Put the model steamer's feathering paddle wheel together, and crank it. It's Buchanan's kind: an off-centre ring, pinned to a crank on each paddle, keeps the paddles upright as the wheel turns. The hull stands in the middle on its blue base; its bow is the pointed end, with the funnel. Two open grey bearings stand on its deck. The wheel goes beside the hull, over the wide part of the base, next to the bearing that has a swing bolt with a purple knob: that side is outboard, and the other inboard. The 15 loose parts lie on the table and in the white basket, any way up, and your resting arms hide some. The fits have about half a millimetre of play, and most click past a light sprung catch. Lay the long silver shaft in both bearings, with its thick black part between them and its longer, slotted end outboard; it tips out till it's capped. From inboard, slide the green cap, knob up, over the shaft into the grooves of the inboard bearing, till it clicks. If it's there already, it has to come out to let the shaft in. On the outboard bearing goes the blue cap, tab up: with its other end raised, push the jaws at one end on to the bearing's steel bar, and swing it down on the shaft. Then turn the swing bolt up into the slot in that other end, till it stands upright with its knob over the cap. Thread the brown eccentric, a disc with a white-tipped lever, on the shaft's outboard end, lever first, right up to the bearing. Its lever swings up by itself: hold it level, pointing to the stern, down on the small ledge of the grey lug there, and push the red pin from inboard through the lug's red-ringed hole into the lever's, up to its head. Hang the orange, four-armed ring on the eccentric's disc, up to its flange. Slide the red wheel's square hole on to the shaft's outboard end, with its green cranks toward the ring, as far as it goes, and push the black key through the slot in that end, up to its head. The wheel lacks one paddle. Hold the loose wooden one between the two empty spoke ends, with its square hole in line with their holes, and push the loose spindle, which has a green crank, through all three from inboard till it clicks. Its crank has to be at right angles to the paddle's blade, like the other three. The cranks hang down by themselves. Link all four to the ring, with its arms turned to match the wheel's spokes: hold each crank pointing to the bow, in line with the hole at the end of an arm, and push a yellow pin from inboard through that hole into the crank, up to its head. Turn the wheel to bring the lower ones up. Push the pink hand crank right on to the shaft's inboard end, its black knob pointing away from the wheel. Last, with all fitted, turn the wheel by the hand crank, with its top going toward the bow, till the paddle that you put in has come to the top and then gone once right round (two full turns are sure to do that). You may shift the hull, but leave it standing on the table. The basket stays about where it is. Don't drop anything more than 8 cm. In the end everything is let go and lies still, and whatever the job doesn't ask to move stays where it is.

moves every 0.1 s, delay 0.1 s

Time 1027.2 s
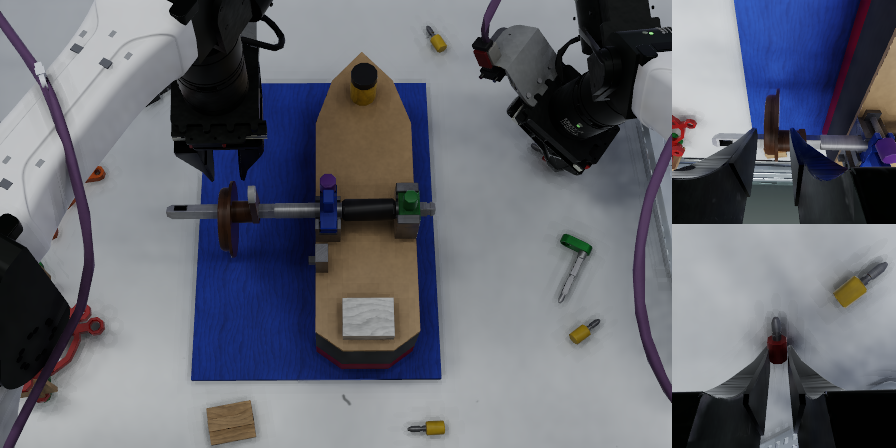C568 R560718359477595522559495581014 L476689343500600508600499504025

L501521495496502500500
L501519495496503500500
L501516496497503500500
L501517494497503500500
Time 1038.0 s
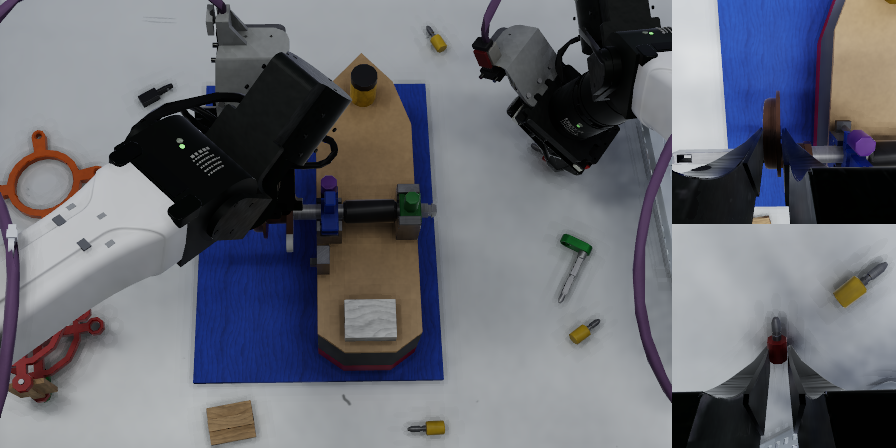C568 R560718359477595522559495581014 L484687340500579561600499501013

L506500499
L509500498502500501500
L510499499
L511500498502500501500
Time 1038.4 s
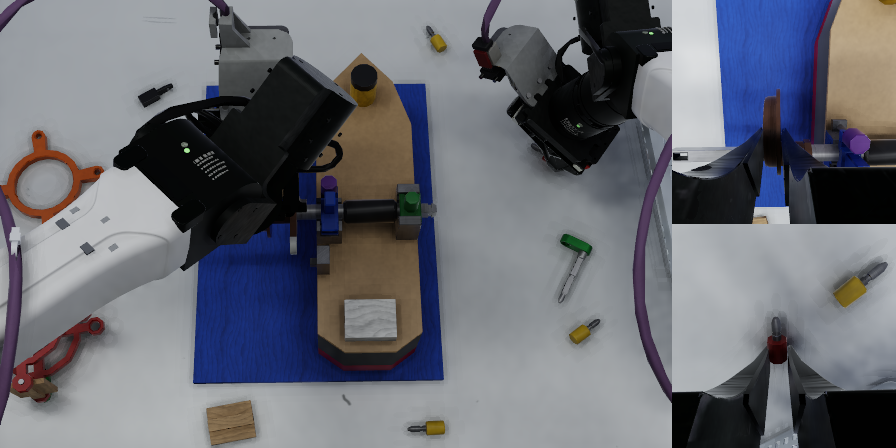C568 R560718359477595522559495581014 L485687339500578562600498501013

L510501499
L510502499
L510503500501499502500
L507503499502499502500
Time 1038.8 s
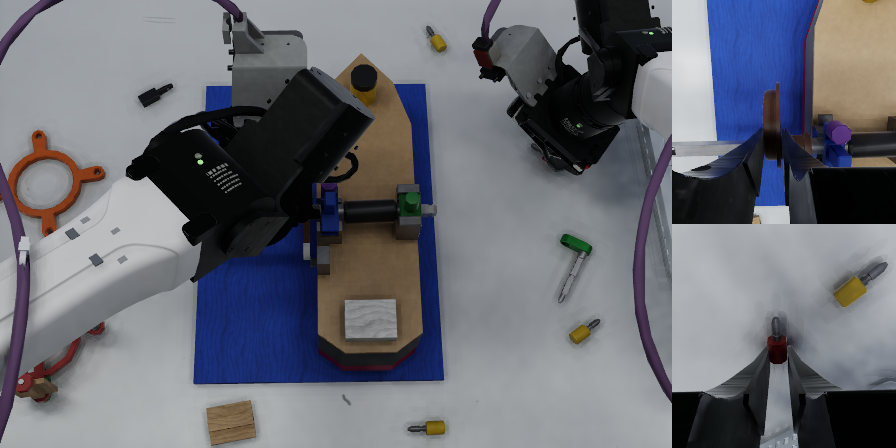C568 R560718359477595522559495581014 L489685338502577564600497501013

L504504500502499502500
L501505500503498503500
L501504499504498502500
L501504497504498502500
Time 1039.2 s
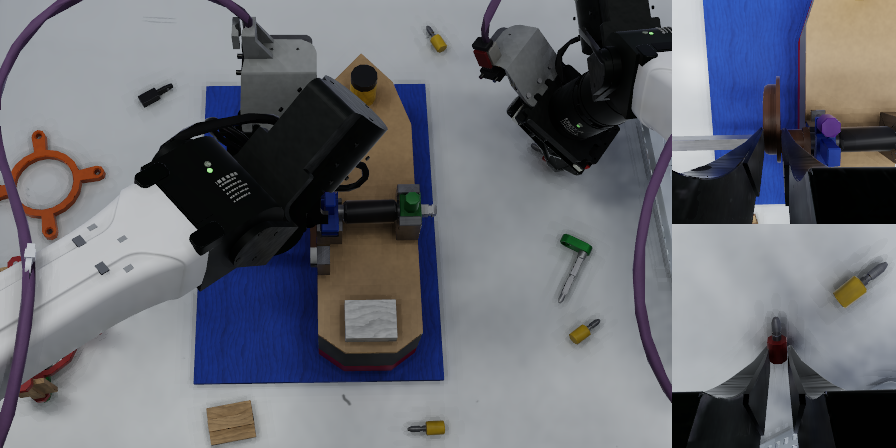C568 R560718359477595522559495581014 L490685337501575566600498501013

L501505496504499501500
L501505496504499501500
L501505496503499500500
L501505498
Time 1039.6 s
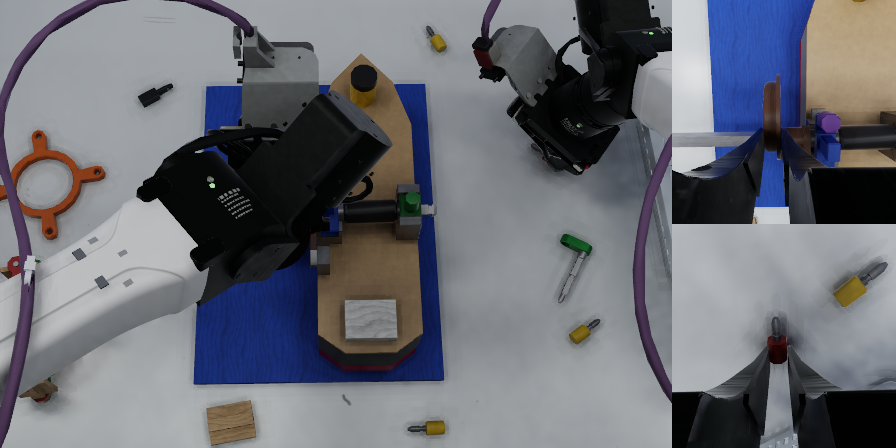C568 R560718359477595522559495581014 L490684336500573569600499501013

L501506499
L501507499
L501506499
L501506499
L501506500
L501506500
L501506500
L501506499
L501506499
L501506500
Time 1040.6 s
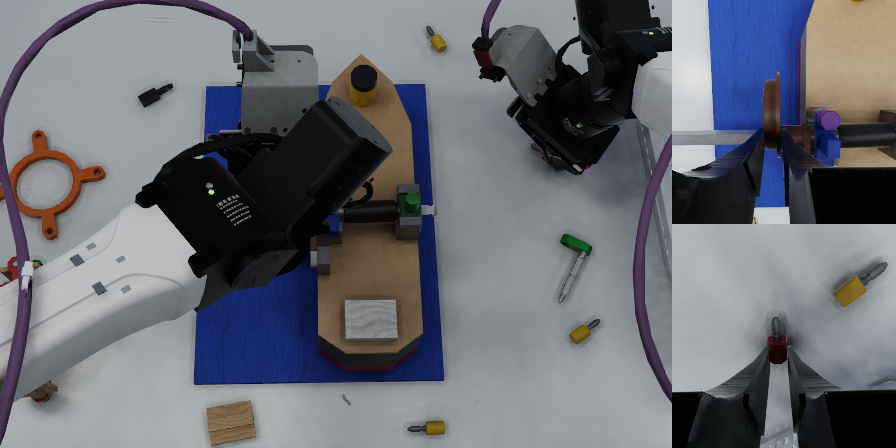C568 R560718359477595522559495581014 L490684336500572569600499501013

L501506500
L501506500
L501506500
L501506500
L501506500
L501506500
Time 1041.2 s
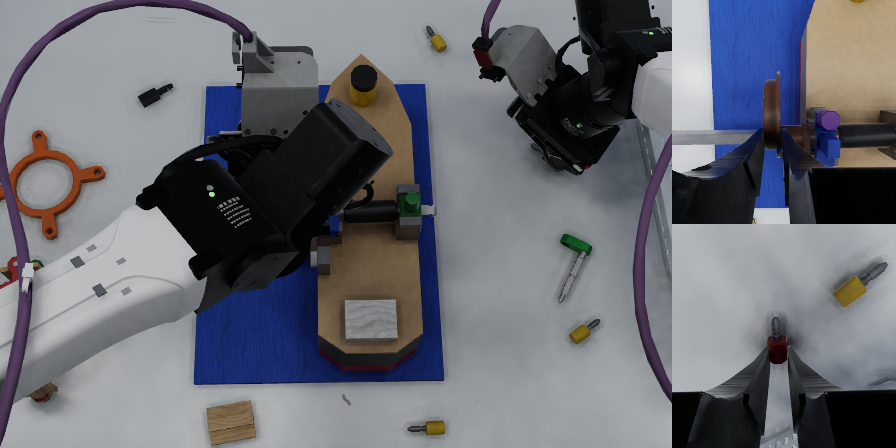C568 R560718359477595522559495581014 L489684335500572570600499502013

L501506500
L501505500
L501505500
L501504500
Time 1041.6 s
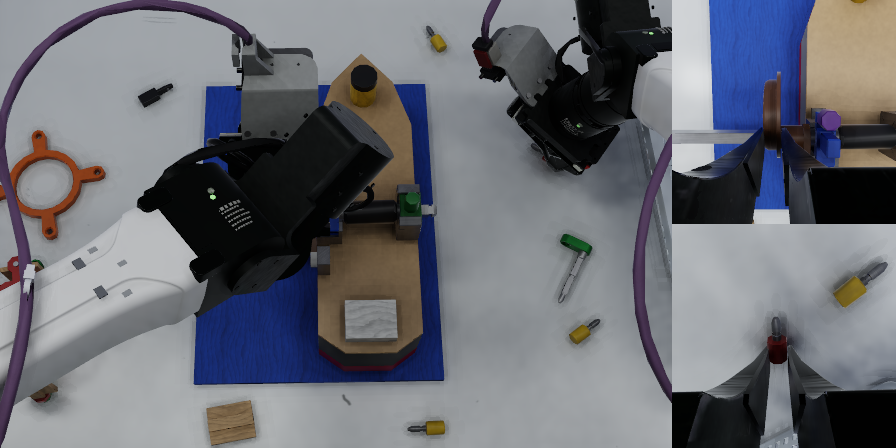C568 R560718359477595522559495581014 L489684335499571570600499502013

R500493500 L501504500
R500485500 L501504500
R499481500 L501504500
R498476500502500500490 L501504500
R491477494 L501504500
R485477488 L501504500
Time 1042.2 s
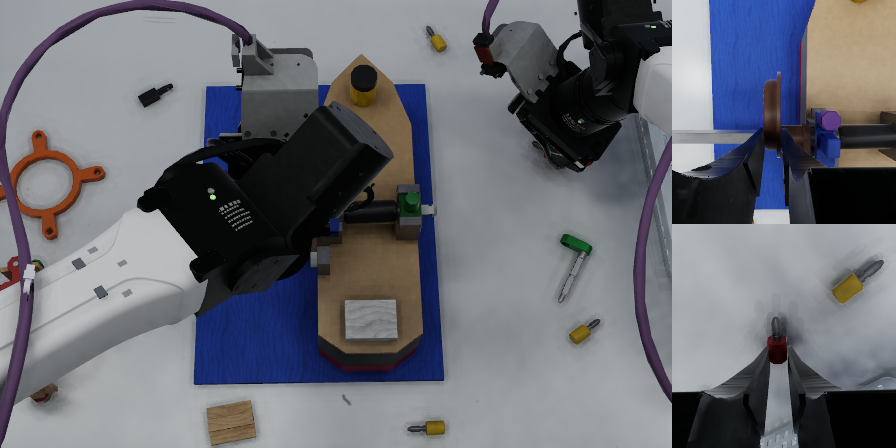C568 R560716359477595521559496581014 L489684335499571570600499502013

R481474482503500500490 L501504500
R478475477503499499490 L501504500
R483475472506498498490 L501504500
R488473471510497497490 L501504500
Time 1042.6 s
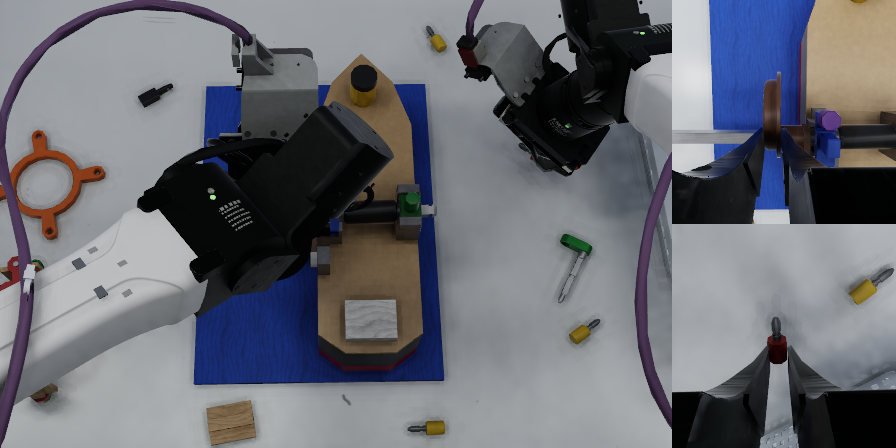C568 R554711355476594523557495582014 L489684335499571570600499502013

R494469471516495495490 L501504500
R497463476522493495490 L501504500
R497460479526491494490 L501503500
R497461480528490493490 L501503500
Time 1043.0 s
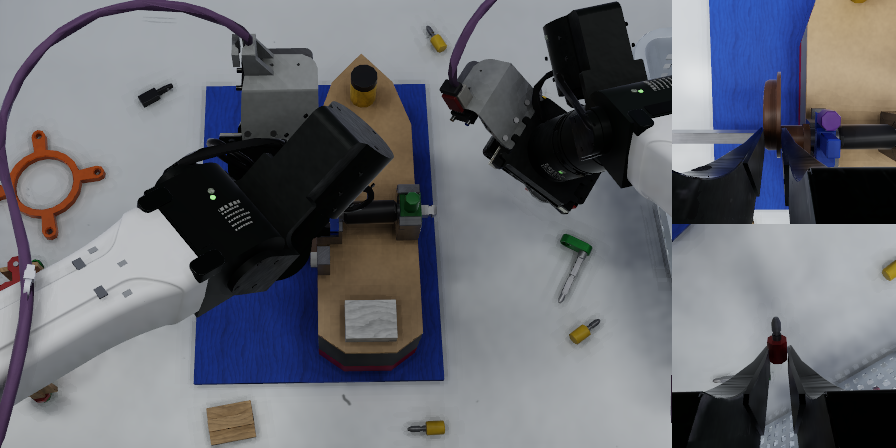C568 R551704343478593531551485584014 L489684335499571570600499502013

R495465480527489492490 L501503500
R494468479527489492490 L500503500
R491472478525490493490 L501503500
R489474477524491494490 L501503500
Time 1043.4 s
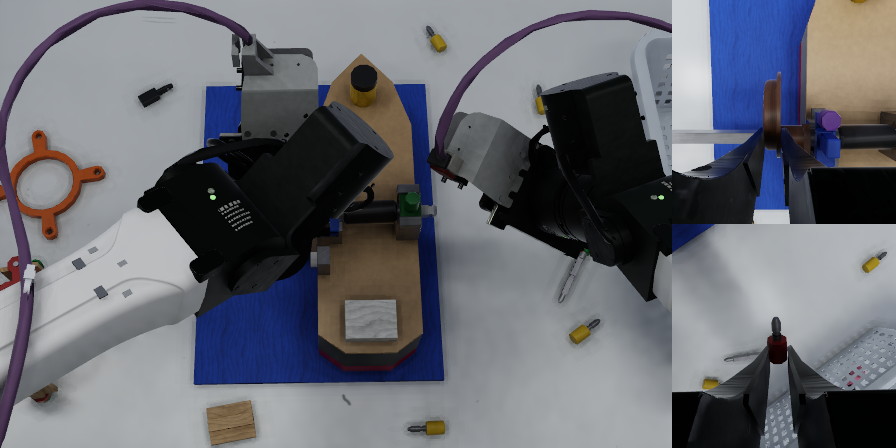C568 R548695333478585548540463584014 L489684335499571570600499502013

R485476478522492495490 L501503500
R482478478521493496490 L501503500
R480482480520494497490 L501503500
R479486482519495497490 L500503500
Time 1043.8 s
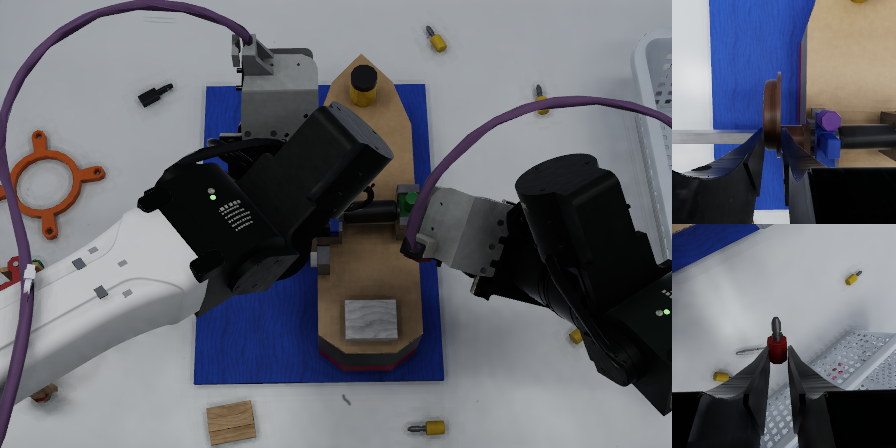C568 R542689323474576559527447580014 L489684335499571570600499502013

R477489486518496498490 L501503500
R476490490517497499490 L501503500
R474493495518498499490 L501503500
R473495499518498499490 L501503500
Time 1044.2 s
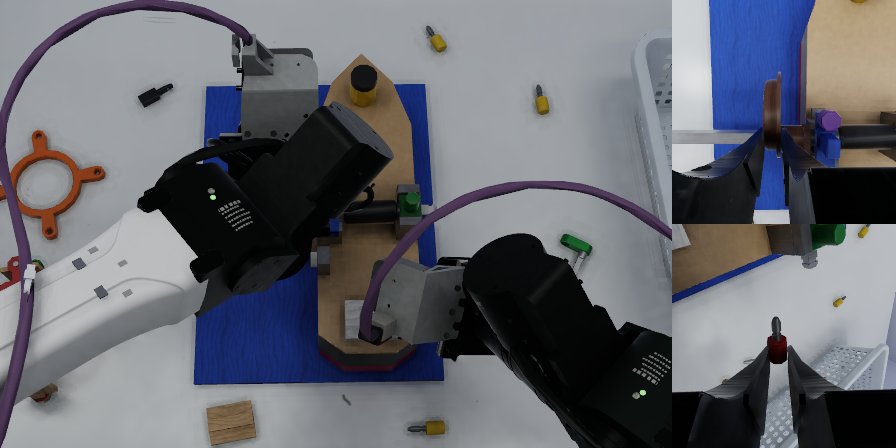C568 R533688316470570565514436576014 L489684335499571570600499502013

R473497504519499498490 L501503500
R473501508519500497490 L500503500
R476503512519500496490 L500503500
R479503513519500495490 L501503500
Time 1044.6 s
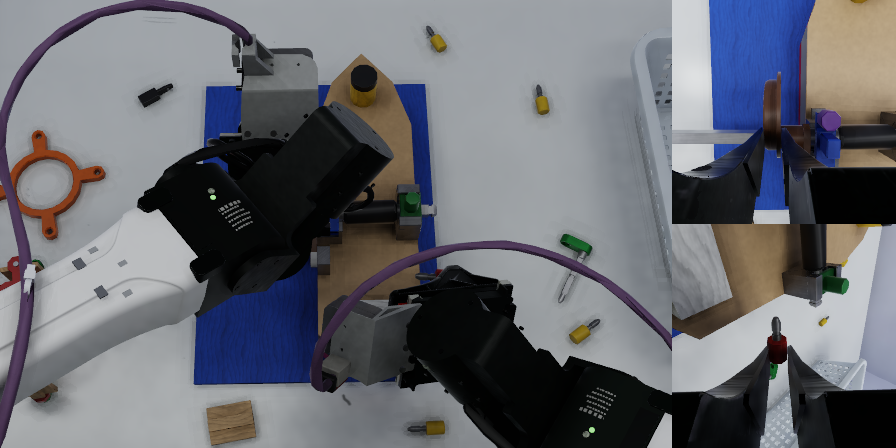C568 R523689314468563571507427568014 L489684335499571570600499502013

R481500514518501496490 L501503500
R481498514517501496490 L501503500
R481497513515501497490 L501503500
R482496512514502497490 L501503500
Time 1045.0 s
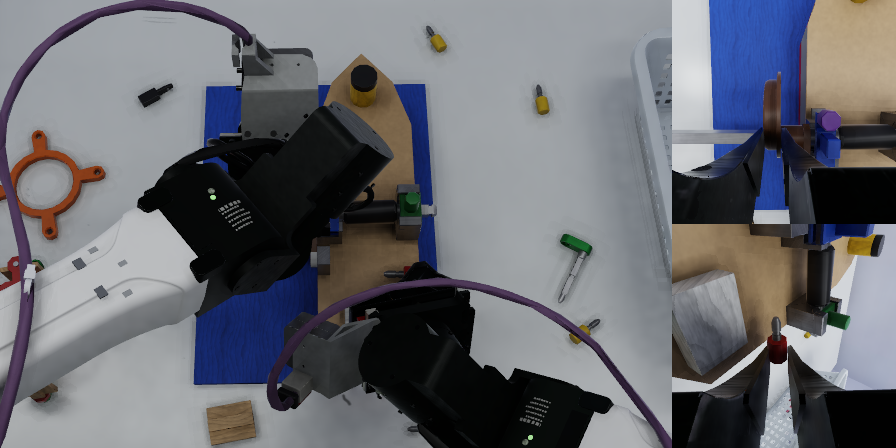C568 R517693317469556577499419559014 L489684335499571570600499502013

R487494510511502499490 L500503500
R487491508509503501490 L501503500
R487490505507502502490 L501503500
R485490504506502502490 L501503500
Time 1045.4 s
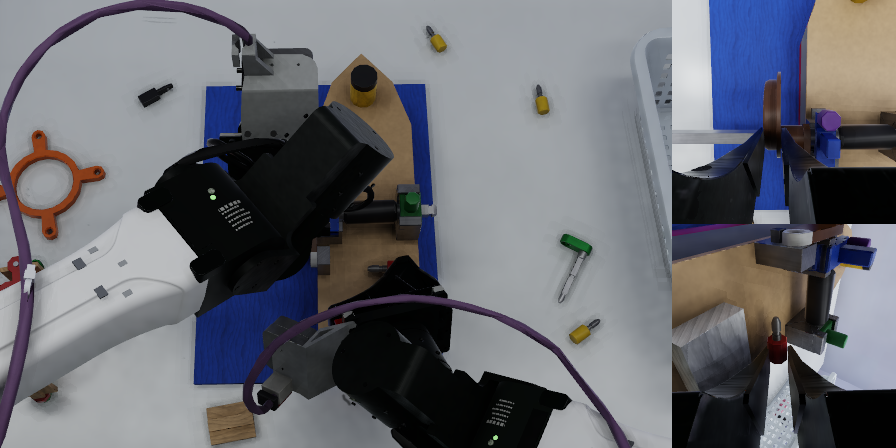C568 R514694318471553580496416554014 L489684335499571570600499502013

R486490503505502502490 L501503500
R486490503504502503490 L501503500
R486490503504502503490 L501503500
R487490503504502503490 L500503500
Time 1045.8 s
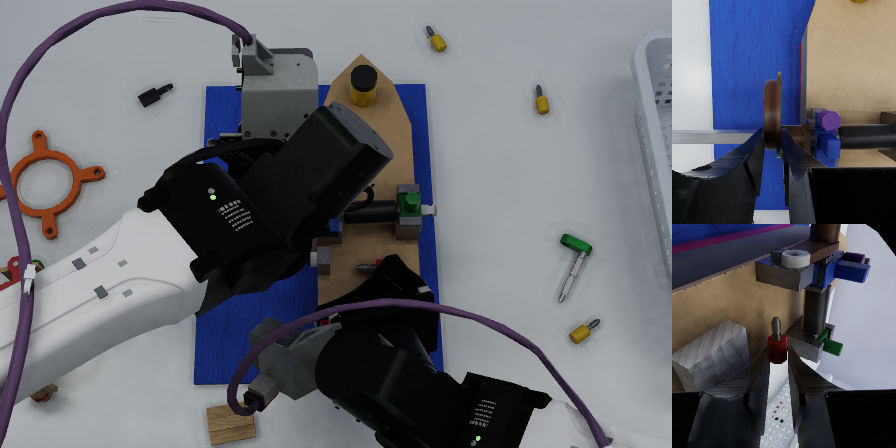C568 R511694319471552581495415552014 L489684335499571570600499502013

R489491503504502503490 L501503500
R490491503504503503490 L501503500
R492491503503503504490 L500503500
R492491503503503504490 L501503500
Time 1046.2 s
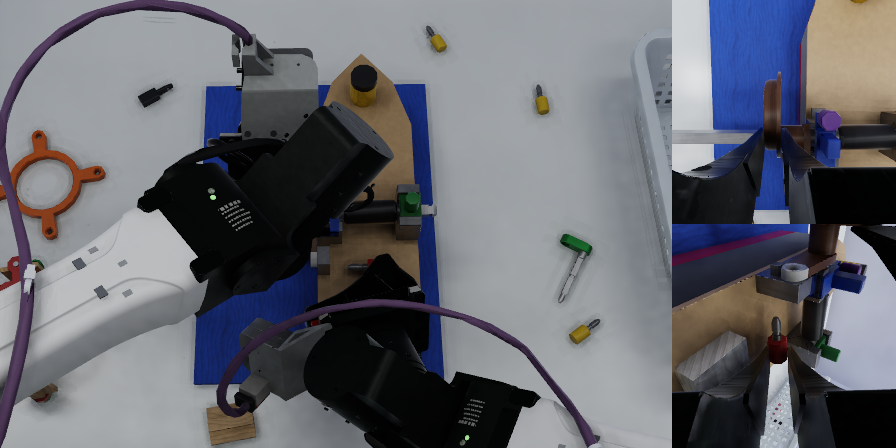C568 R509694319471551581494415552014 L489684335499571570600499502013

R494491503503503504490 L501503500
R495491503503503504490 L501503500
R495491503503503504490 L500503500
R495491503503503504490 L501503500
R495491503503503504490 L501503500
R495491503503503504490 L501503500
R495492503503503504490 L500503500
R497494502503502503490 L501503500
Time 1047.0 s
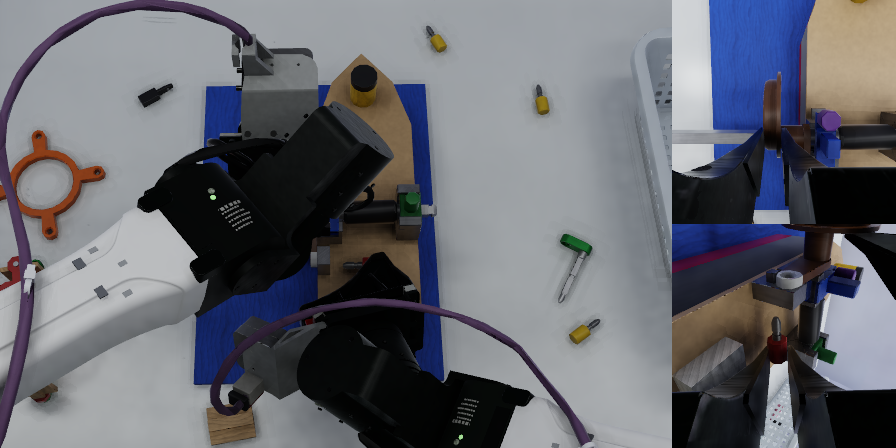C568 R508693319471550581495414551014 L489684335499571570600499502013

R499496502502502502490 L501503500
R500497501 L501503500
R500498501 L501503500
R500498501 L501503500
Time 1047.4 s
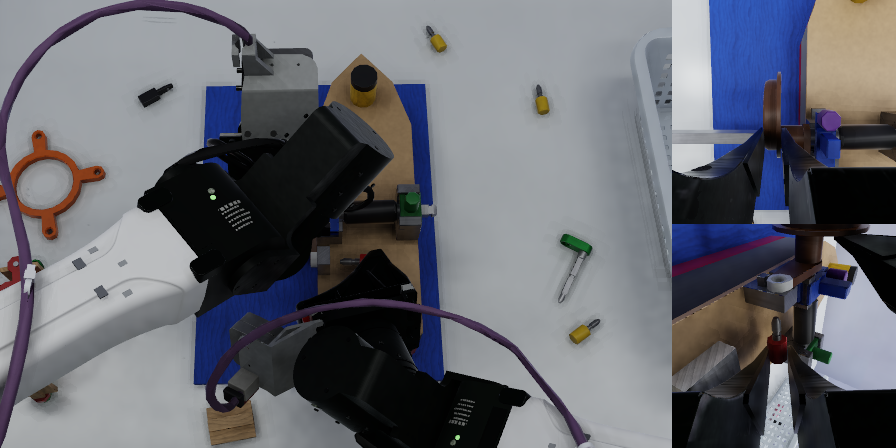C568 R508692319472549583497414550014 L489684335499571570600499502013

L501503500
L501503500
R499498501 L501503500
L501503500
L501503500
L500503500
L501503500
R497499501501499501490 L501503500
R495500501 L500503500
R493501501501498502490 L501503500
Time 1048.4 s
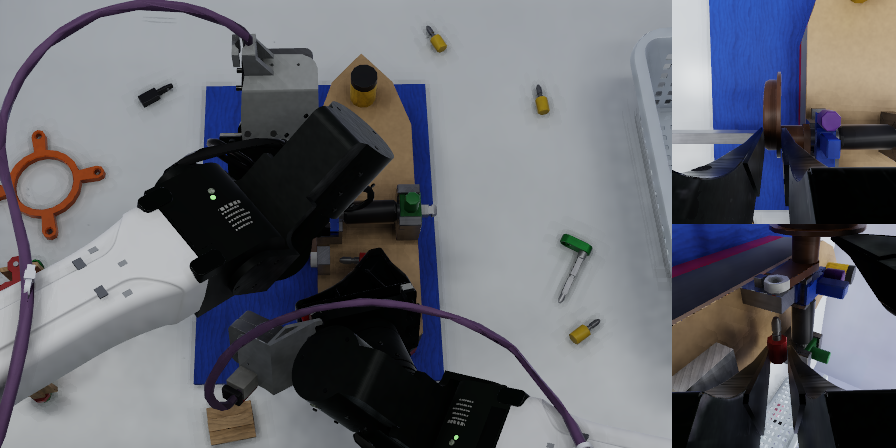C568 R507692320472548583498413550014 L489684335499571570600499502013

R492501501501497502490 L501503500
R494500501 L500503500
R496499500 L501503500
R498501499 L501503500
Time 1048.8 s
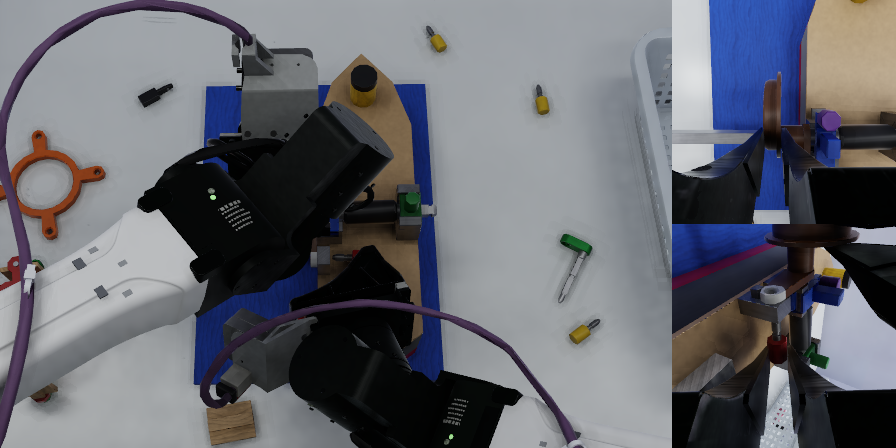C568 R506692320470546584501413548014 L489684335499571570600499502013

R499502499 L501503500
R499503499499498498490 L501503500
R499503499499498498490 L500503500
R499503499499498498490 L501503500
R499502499499498498490 L501503500
R499502499499498498490 L501503500
R499502499499498498490 L500503500
R500503499499498498490 L501503500
R500503498499498498490 L501503500
R500503498499498498490 L500503500
R499503499500499497490 L501503500
R499503499500500497490 L501503500
R497503499500500497490 L501503500
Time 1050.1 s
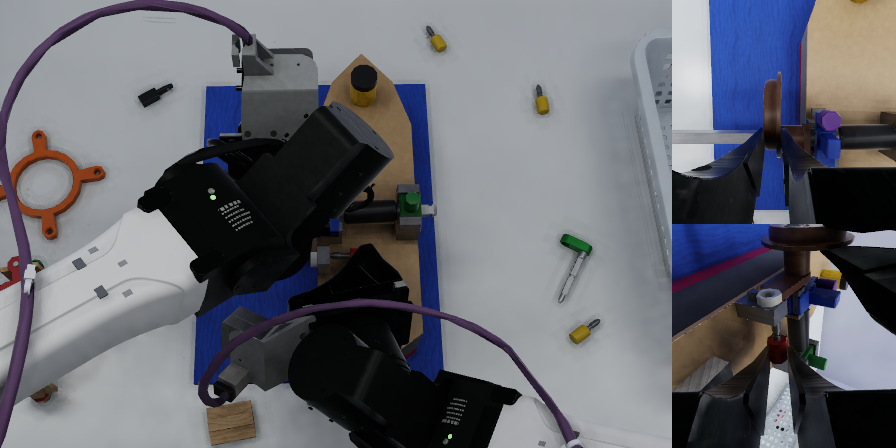C568 R505691320470546584501412548014 L489684335499571570600499502013

R496502499 L501503500
R497501499 L501503500
R498501499 L501503500
R498500500 L500503500
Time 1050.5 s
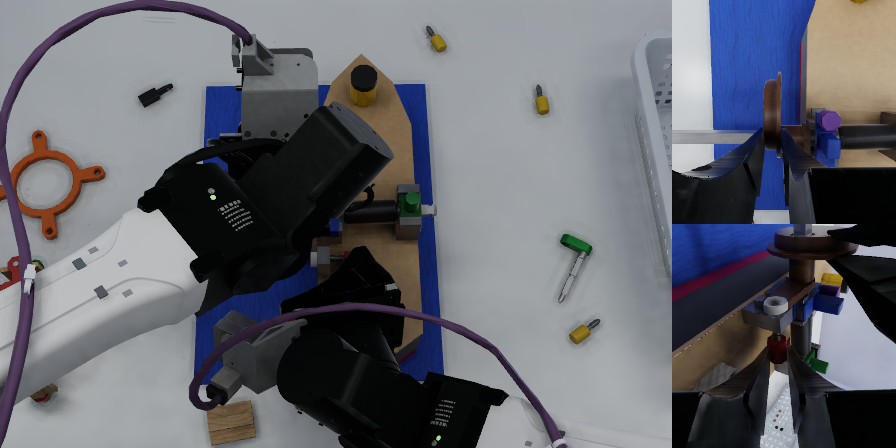C568 R504692320471546584500412548014 L489685335499571570600499502013

L501503500
L501503500
L501503500
L501503500
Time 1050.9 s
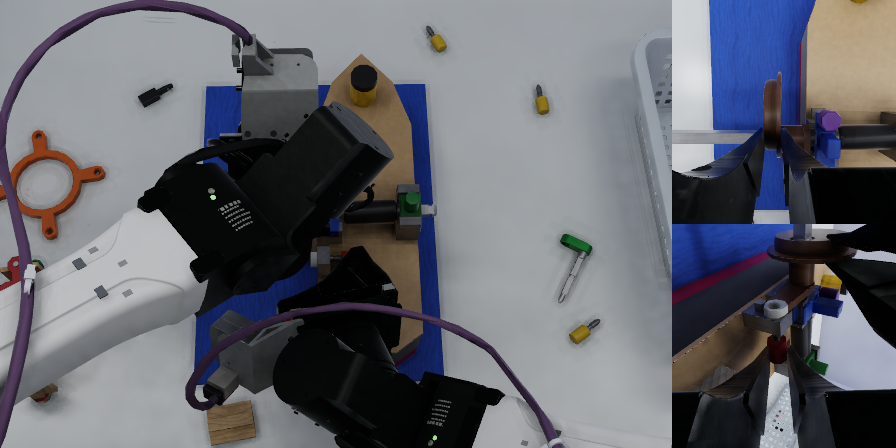C568 R503692320471546584500412548014 L489685335499571570600499502013

L500503500
L500503500
L501503500
L501503500
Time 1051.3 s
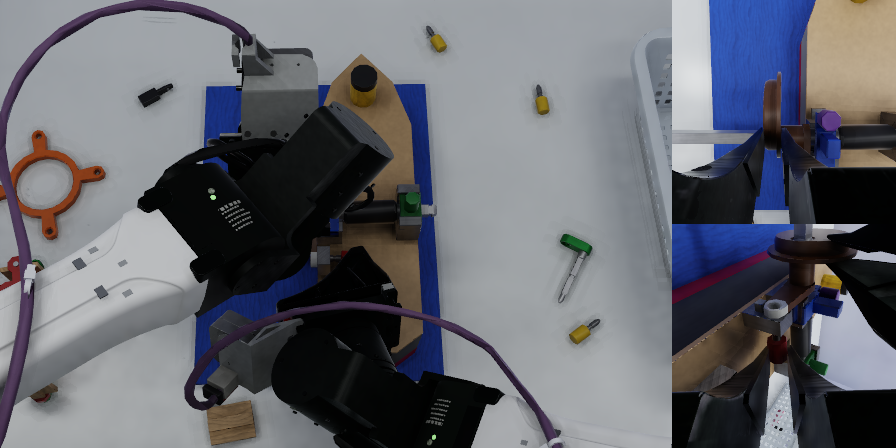C568 R503692320471546584499412548014 L489685335499571570600499502013

L500503500
L501503500
L501503500
L501503500
L501503500
L501503500
R498500500 L501503500
R495500500 L501503500
R493500499 L501503500
R491500499 L501503500
R490500499 L501503500
